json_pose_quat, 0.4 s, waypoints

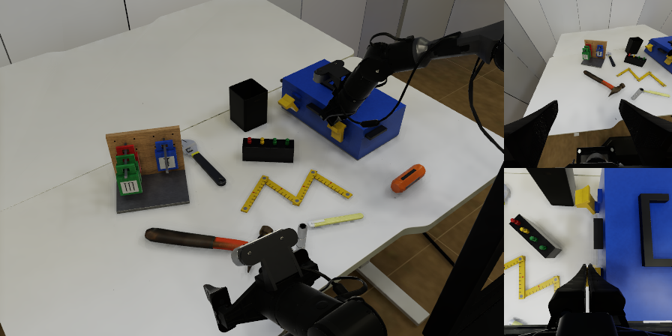R 427 -148 102, 43 4 -90, 8 -100 -1, 0. L 102 313 228, 85 2 -53, -1 -100 -7, 100. Camera -230 524 803, 61 -41 -68, -56 -83 0
{"right": {"position": [0.427, -0.148, 0.102], "rotation": [0.012, -0.975, -0.040, -0.220], "gripper": 0.000}, "left": {"position": [0.102, 0.313, 0.228], "rotation": [0.026, -0.873, 0.023, -0.486], "gripper": 0.100}}

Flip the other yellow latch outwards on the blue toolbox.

{"right": {"position": [0.419, -0.131, 0.079], "rotation": [0.008, -0.978, -0.038, -0.207]}}
